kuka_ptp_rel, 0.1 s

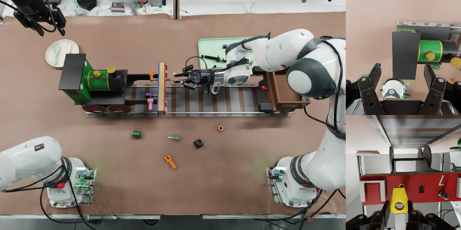R joints 27 39 4 -117 115 102 20, 436 8 154, -6 100 2, -100 -6 -1, 29. L joints 24 -23 -28 -114 -10 95 -3, 445 457 456, -1 1 -100, 3 -100 -1, 70. Camera -92 21 1039, 35 1 -94, 0 -100 -1

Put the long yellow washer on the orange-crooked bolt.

R: PTP_REL {A1 0.03, A2 -0.01, A3 -0.03, A4 -0.05, A5 0.02, A6 -0.06, A7 -0.01}
R: GRIP(0.2)
L: GRIP(69.7)
